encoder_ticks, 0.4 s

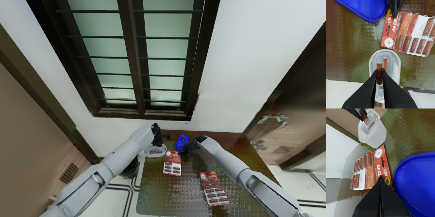R joints -33 -25 48 53 -21 -30 74, 580 -75 13, -22 81 -55, 75 -22 -62, 0. L joints 37 26 -50 -77 -30 37 77, 616 81 78, 2 -20 -98, -100 -6 0, 13. Torso joints -215. Base. Camera 152 59 804, 79 -1 -61, 0 -100 1
1669,1763,2589,2654,1815,1707,2892,0,2469,2345,1475,1173,1702,2463,2927,13,-215,0,0,2048

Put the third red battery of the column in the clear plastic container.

1679,1759,2602,2649,1830,1702,2875,0,2448,2322,1475,1227,1704,2432,2884,0,-215,0,0,2048
